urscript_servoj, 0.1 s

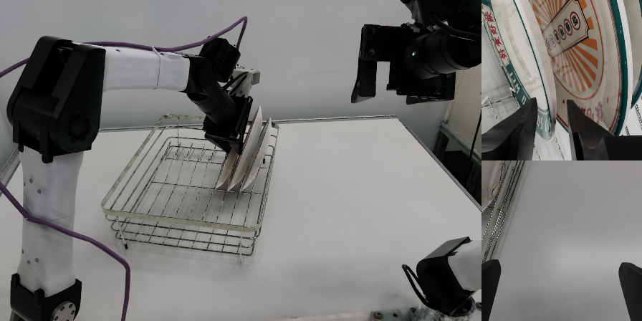R joints 31 48 74 -59 22 24, 212 -235 338, 86 6 -51, 1 -99 -10, 89. L joints -39 108 89 -29 3 -5, 379 -5 152, 49 -43 -75, -58 -81 9, 22. Camera -398 68 620, 83 -9 -54, -11 -99 1
servoj([0.5373, 0.8429, 1.2990, -1.0322, 0.3920, 0.4142]) # right
rq_move(0) # right
servoj([-0.6794, 1.8912, 1.5564, -0.5015, 0.0443, -0.0900]) # left
rq_move(192) # left

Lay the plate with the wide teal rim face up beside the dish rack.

servoj([-0.6802, 1.8881, 1.5637, -0.4897, 0.0464, -0.0902]) # left
rq_move(189) # left
